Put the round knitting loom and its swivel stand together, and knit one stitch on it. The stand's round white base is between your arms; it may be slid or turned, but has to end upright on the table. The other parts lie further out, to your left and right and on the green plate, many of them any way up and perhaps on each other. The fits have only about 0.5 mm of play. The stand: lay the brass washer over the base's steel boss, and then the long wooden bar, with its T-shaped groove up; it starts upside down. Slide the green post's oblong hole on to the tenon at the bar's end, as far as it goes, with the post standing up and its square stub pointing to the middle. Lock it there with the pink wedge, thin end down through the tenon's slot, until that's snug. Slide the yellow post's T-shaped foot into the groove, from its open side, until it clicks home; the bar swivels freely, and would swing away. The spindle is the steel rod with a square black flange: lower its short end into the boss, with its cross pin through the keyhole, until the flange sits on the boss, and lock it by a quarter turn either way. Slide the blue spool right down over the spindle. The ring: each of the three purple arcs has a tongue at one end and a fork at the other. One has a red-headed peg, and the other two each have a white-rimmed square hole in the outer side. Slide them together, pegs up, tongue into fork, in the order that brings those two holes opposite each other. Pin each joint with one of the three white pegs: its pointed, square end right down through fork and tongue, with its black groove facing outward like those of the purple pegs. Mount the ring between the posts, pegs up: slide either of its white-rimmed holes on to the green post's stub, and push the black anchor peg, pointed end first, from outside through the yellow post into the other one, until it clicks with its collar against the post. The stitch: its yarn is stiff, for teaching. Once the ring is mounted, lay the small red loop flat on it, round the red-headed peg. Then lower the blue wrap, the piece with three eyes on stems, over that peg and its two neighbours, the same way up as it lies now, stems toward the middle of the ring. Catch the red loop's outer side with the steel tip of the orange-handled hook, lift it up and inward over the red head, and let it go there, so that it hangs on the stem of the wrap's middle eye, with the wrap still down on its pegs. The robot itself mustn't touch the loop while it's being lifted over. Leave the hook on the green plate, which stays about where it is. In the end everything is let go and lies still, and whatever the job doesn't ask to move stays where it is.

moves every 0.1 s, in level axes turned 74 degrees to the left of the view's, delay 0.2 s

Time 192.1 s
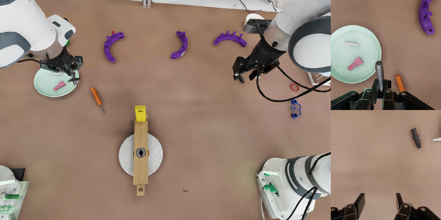C514 R484539507499600501534501406058e415420424 L444556658518598511549501413012e346420682

L468477428512501478490
L469478428513501478490
L471478427513501477490
L475478422512501476490
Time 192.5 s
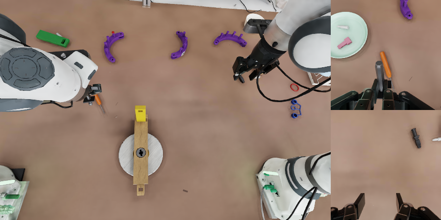C514 R484539507499600501534501406058e415420424 L430555638533593519548501412012e335420678

L477478415510501476490
L476483407508501478490
L474490400506500481490
L473499395503499484490
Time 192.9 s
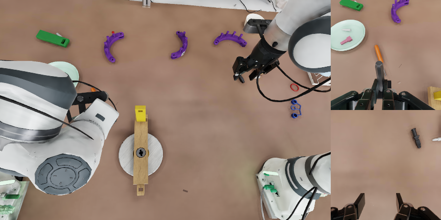C514 R484539507499600501534501406058e415420424 L414552619554577533546505412012e334421671

L473507393502498487490
L477515402501497489490
L482519412501496490490
L496524436499495492490
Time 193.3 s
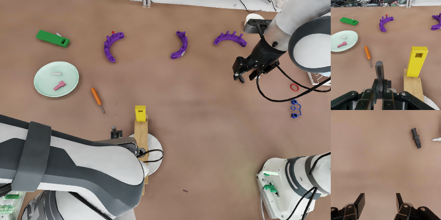C514 R484539507499600501534501406058e415420424 L400550595569563536543505410012e356428660

L507524456497495493490
L516512470495495494490
L520498478495496494490
L520487479494497494490e504506495
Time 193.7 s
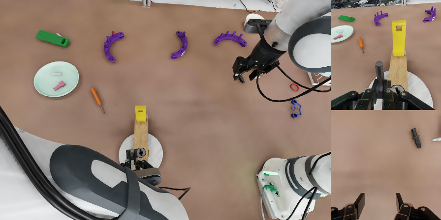C514 R484539507499600501534501406058e415420424 L392562581570559539544508410012e368442642

L518482477494498493490
L516482476494498493490
L516482476493498493490
L515484477494499494490
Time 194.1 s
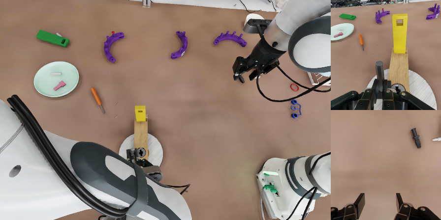C514 R484539507499600501534501406058e415420424 L393564582570559541545509411012e370445640

L510489484496499496490
L504496494
hold
L497505503
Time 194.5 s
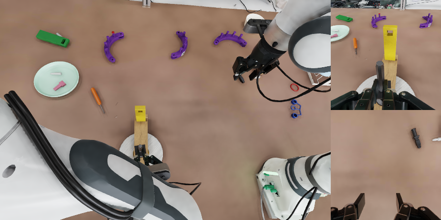C514 R484539507499600501534501406058e415420424 L397560576572557538546501411012e370445639

L497505503
L498504502
hold
hold
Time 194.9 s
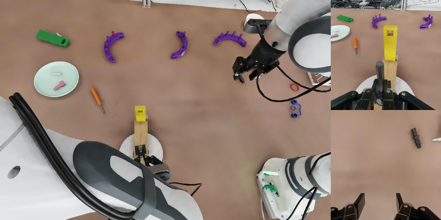C514 R484539507499600501534501406058e415420424 L397560576573557539547501412012e370446639

L500498500
L501497500
L501497500
L500497500
L500499500499501500490
L500501500498502500490
L500502501498502500490
L500504502
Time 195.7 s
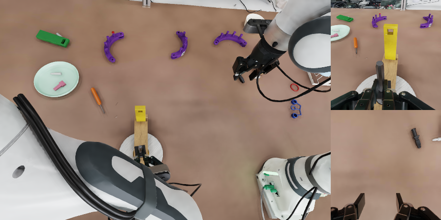C514 R484539507499600501534501406058e415420424 L397560576573557539547501412012e370446638

L500505503
L499506503
L499507503e494495501
L499508503e493495501
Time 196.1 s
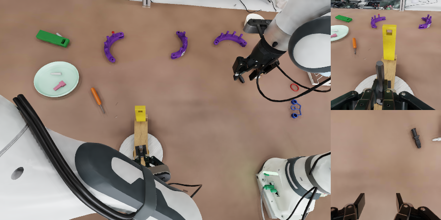C514 R484539507499600501534501406058e415420424 L397560575573556538546500411012e370446638

L500508503
L500507503
L499506503
L499506503
L499507503
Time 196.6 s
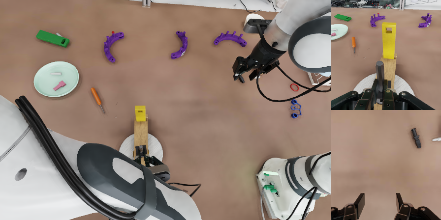C514 R484539507499600501534501406058e415420424 L397562575573557538546500411012e370446638

L499507503
L499508503e490495499
L499508503e489495498
L499508503
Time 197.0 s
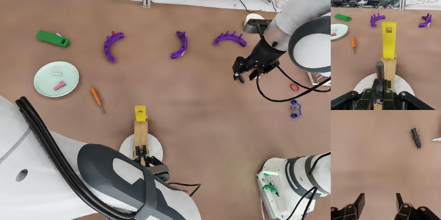C514 R484539507499600501534501406058e415420424 L397562575573557538546500411012e370446638

L498505503
L498503503
L499503503
L499503503
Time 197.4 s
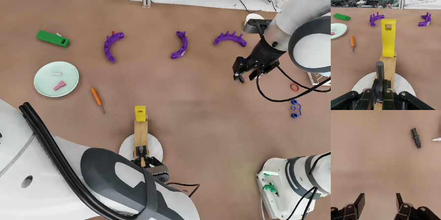C514 R484539507499600501534501406058e415420424 L397564575574556537545500411012e369447637

L499503503
L499503503
L499503503
L499503503
L499501502
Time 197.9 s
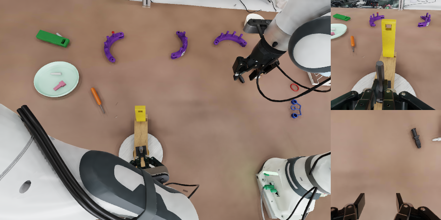C514 R484539507499600501534501406058e415420424 L397564575574556537545500410012e368446637

L499497501
L499494501
L499494501
L499495501
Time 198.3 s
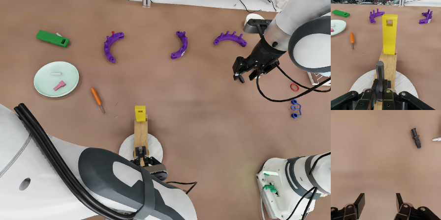C514 R484539507499600501534501406058e415420424 L397566576573558536545499411012e368446637

L499496501
L499497501
L499497501
L499498501
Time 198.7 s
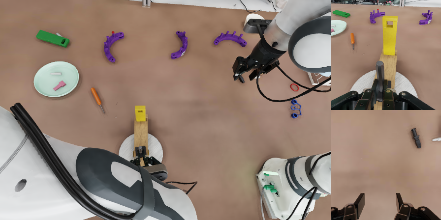C514 R484539507499600501534501406058e415420424 L397565576573558536545499411012e367445637

hold
hold
hold
hold
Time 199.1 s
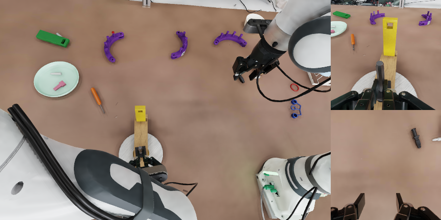C514 R484539507499600501534501406058e415420424 L397564576573557536545499411012e367445637

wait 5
L500503500500499500490
L500504500500498500490
L500504500
L500505500
L500506500500499500490
L500506500500500500490
L500507500500501500490e495500497
L500507500500502500490e494499498
L500508500
L500508500
L500509500
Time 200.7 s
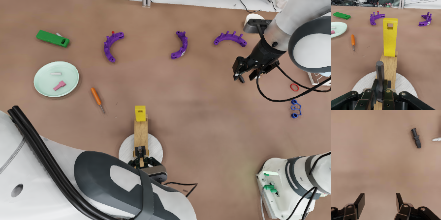C514 R484539507499600501534501406058e415420424 L397564576574557536545499411012e367445637

L501509500500500501490
L501509500
L501509500
L500509500
L500509500
L500508500
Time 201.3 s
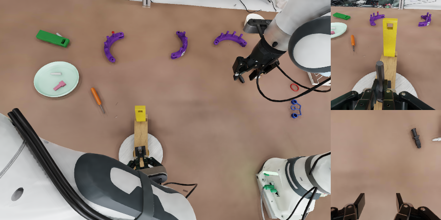C514 R484539507499600501534501406058e415420424 L397565576574556536544499410012e366445637

L500505500
L500502500
hold
hold
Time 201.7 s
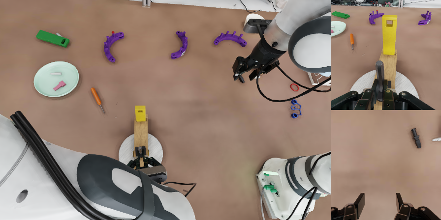C514 R484539507499600501534501406058e415420424 L397566576574557536544499410012e365445636

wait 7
L499503500
L499504500
L499505500
L499507500
L499508500
L499509500
L499510500e496503494
L499511500e495503494
L499511500
L499511500
L500511500
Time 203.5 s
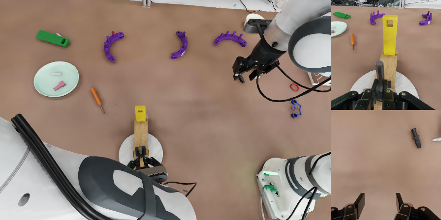C514 R484539507499600501534501406058e415420424 L397566576574556537545499411012e365446636

L500511501
L500511501
L500511500
L500511501
L500511500
L500511500
L500511500
L500511500
L500511500
L500511500
L500511500
L500511500
L500504500
L500497500
L500496500
L500494500
L500494500
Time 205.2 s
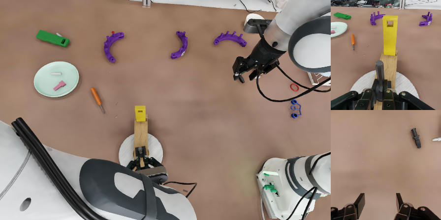C514 R484539507499600501534501406058e415420424 L397566576574556537545500411012e364446635

L500494501
L500494501
L499494501
L499494501
L499494500
L499494500
L499494501
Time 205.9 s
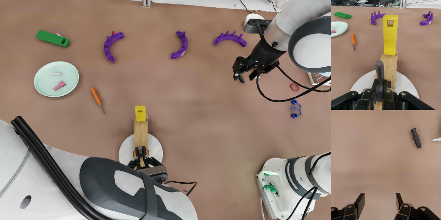C514 R484539507499600501534501406058e415420424 L397566576573557538546500411012e364446635

L499494501
L499494501
L499494500
L500496500
